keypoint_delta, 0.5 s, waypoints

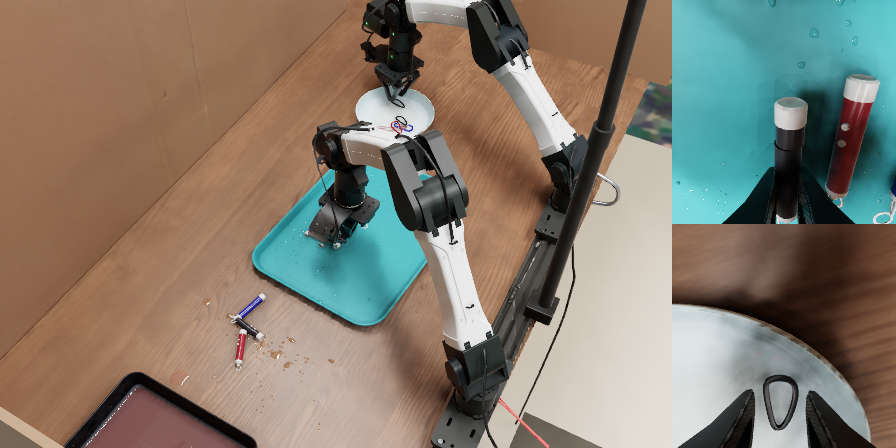R 144 1093 1356, -1 100 1, 73 0 68, 29. L 24 1095 933, -1 100 1, -84 -2 55, 12. Camera 1120, 0 76 66, 100 0 0

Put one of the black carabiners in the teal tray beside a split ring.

R503511496502501493508500500 L502507492511502492499500500
